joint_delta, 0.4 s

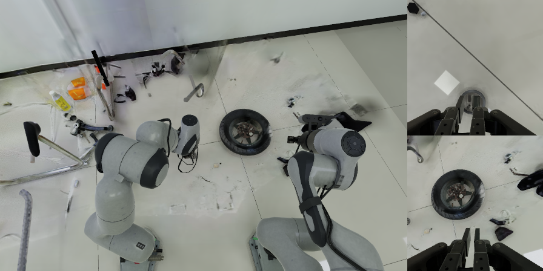R joints -3 -64 -10 -161 -4 126 -5, 353 -370 396, 49 1 -87, -4 -100 -3, 10. L joints -25 21 -3 -133 1 154 -83, 457 69 24, 0 0 -100, 83 -57 0, 17. Camera -99 34 1256, 48 -3 -88, -1 -100 2

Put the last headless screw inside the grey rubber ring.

R500500500500500500500499 L505476509489489488446501
